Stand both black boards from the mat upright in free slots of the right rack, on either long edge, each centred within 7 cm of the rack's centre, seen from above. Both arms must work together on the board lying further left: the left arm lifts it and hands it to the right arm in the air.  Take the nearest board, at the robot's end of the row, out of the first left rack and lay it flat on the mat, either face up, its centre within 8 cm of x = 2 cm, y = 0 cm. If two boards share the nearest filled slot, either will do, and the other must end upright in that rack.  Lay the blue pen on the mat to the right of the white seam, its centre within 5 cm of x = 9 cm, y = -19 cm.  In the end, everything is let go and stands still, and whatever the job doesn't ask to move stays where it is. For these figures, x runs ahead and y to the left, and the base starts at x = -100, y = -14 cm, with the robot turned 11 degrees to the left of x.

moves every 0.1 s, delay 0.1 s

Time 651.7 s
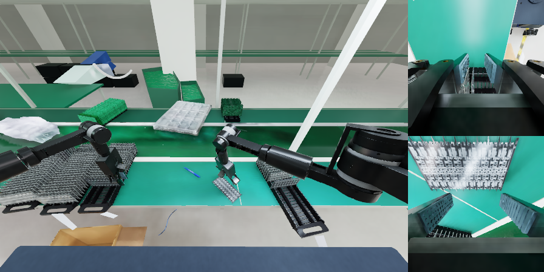C539 R536680370524595520437499577082 L391668357500600501502501400030 E500539

R512509509
R502502502
hold
hold
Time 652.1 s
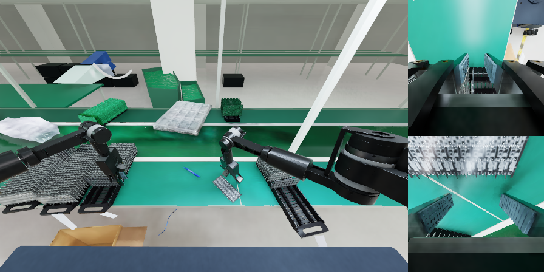C539 R543686376524595520437499578082 L391668357500600501502501400030 E500539

hold
R500502500
R499504500
R499504499
R500503499
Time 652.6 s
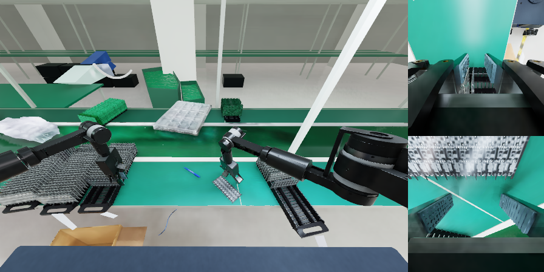C539 R543687376524595520437499578082 L391668357500600501502501400030 E500539

R500503500
R499503500
R499504500
R500503500
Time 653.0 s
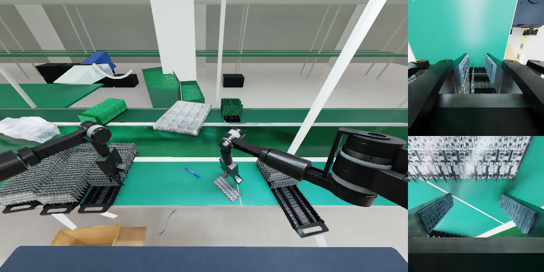C539 R543688376524595520437499578082 L391668357500600501502501400030 E500539

R500502500
R500502500
R499502499
R499501499
